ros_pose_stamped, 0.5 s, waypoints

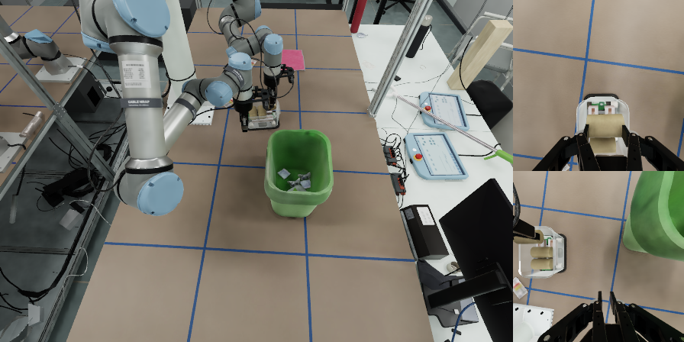R 327 -343 205, 0 0 -100, 14 -99 0, 20. L 436 -91 131, 0 0 -100, 13 -99 0, 61. Camera 425 -1125 1021, -4 57 -82, 100 5 -1
right_pose: {position: {x: 0.3273, y: -0.3433, z: 0.2052}, orientation: {x: 0.998, y: 0.069, z: -0.001, w: 0.000}}
right_gripper: {position: 0.0203}
left_pose: {position: {x: 0.4358, y: -0.0906, z: 0.1312}, orientation: {x: 0.998, y: 0.067, z: 0.002, w: 0.000}}
left_gripper: {position: 0.0612}

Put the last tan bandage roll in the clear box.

right_pose: {position: {x: 0.3272, y: -0.3433, z: 0.2051}, orientation: {x: 0.998, y: 0.069, z: -0.001, w: 0.001}}
left_pose: {position: {x: 0.4358, y: -0.0888, z: 0.0902}, orientation: {x: 0.998, y: 0.067, z: 0.001, w: 0.000}}
left_gripper: {position: 0.0496}
